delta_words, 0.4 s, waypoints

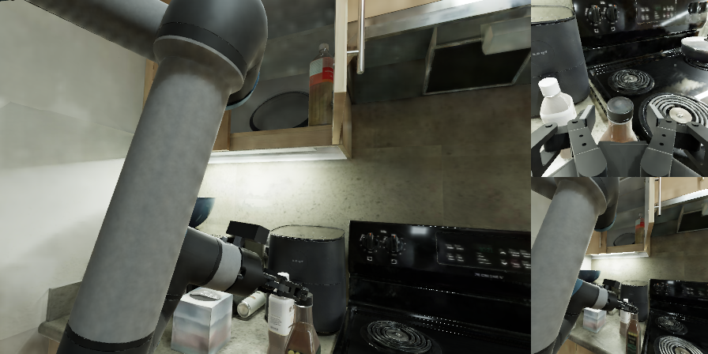R 53 175 525, 72 38 57, 62 -1 -78, 58. Camera 412, 0 -8 100, 100 -3 0

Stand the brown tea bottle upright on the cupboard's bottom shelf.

R right 30 down 28 away 25 tipaway 0 close 1
